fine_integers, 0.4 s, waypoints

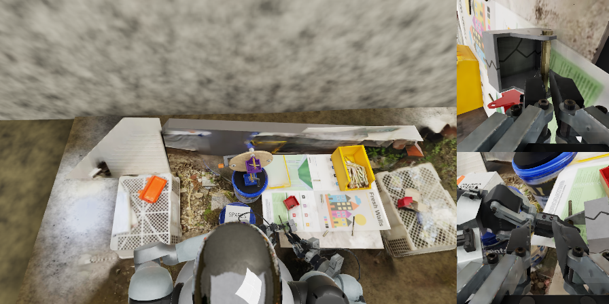R 216 -246 108, 72 54 -43, 37 -83 -43, 19. L 259 -244 28, 21 -79 -57, -14 55 -82, 7. Camera 59 8 1267, 44 1 -90, -1 -100 -2
21572,-24648,10752,-22497,-1726,-12046,1938,25874,-24428,2830,-3322,26588,-13888,749

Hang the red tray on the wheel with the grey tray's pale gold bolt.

19434,-26240,3343,-21582,1608,-12498,1984,25850,-24445,2830,-3340,26582,-13900,0
